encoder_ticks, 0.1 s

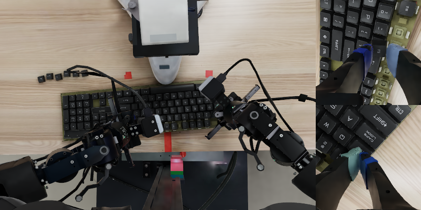R joints 6 46 -48 99 33 0 -46, 197 -134 39, 19 17 -97, 71 -71 1, 0. L joints -15 -48 69 113 -13 -2 54, 158 87 59, 24 -21 -95, -95 -26 -18, 15. Camera 147 -7 853, 7 4 -100, -1 -100 -4
2119,2566,1499,3172,2425,2051,1523,0,1874,1502,2838,3329,1898,2021,2659,15

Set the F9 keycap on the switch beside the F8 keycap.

2119,2566,1499,3172,2425,2051,1523,0,1890,1521,2851,3344,1918,2044,2682,11
